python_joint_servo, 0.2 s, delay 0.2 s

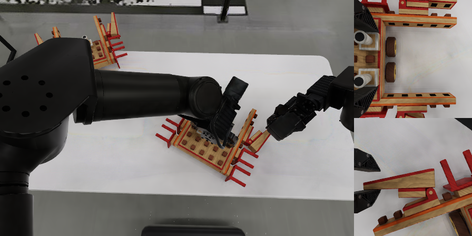R joints -88 -49 112 -90 4 2 61, 467 -250 65, 1 0 -100, 76 65 1, 33. L joints 82 165 62 -88 147 35 47, 430 -24 90, 16 -8 -98, -49 -87 -1, 94. Camera 213 86 740, 39 1 -92, 2 -100 0
right.servo_j([-1.533, -0.849, 1.960, -1.569, 0.068, 0.041, 1.073])
right.gripper.move(0.033)
left.servo_j([1.438, 2.876, 1.087, -1.537, 2.565, 0.606, 0.820])
left.gripper.move(0.094)

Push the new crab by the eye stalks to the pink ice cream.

right.servo_j([-1.460, -0.970, 1.877, -1.821, -0.006, 0.466, 1.075])
right.gripper.move(0.034)
left.gripper.move(0.053)
